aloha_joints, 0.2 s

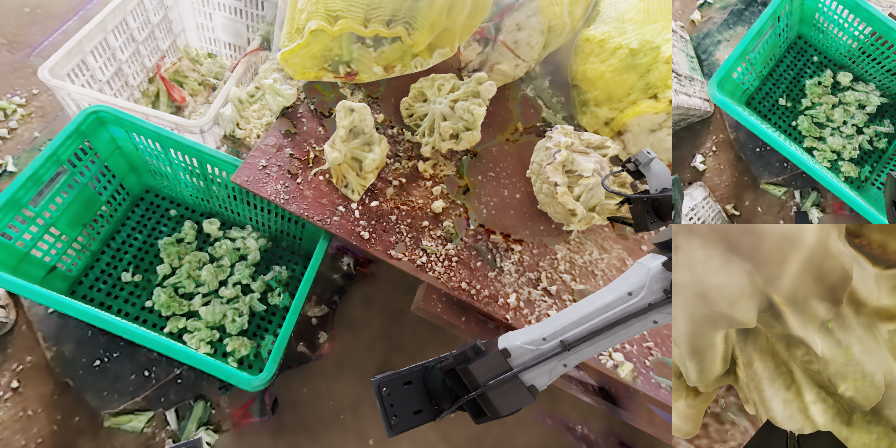R joints -73 138 121 -70 -17 -76, 186 -673 45, 29 4 -96, 6 -100 -3, 0. L joints 14 77 99 -83 5 11, 278 283 309, 48 2 -88, 3 -100 -1, 98. Camera 80 11 566, 35 -25 -90, -28 -95 15
[0.242, 1.349, 1.731, -1.456, 0.096, 0.196, 1.00, -1.282, 2.407, 2.108, -1.225, -0.293, -1.322, 0.00]

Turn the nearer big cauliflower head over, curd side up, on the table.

[0.242, 1.349, 1.731, -1.456, 0.096, 0.196, 1.00, -1.254, 2.425, 2.138, -1.220, -0.303, -1.308, 0.00]
